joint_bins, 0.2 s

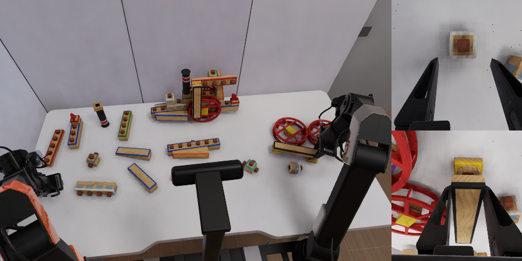R joints -25 112 -86 61 12 87, 303 -431 43, 8 15 -98, -93 37 -2, 31. L joints 30 86 -45 17 -11 16, 268 452 56, 49 10 -87, 20 -98 0, 55. Camera -175 45 830, 62 -7 -78, -11 -99 0

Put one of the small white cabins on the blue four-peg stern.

128 128 131 125 128 128 0 128 128 128 128 128 128 142
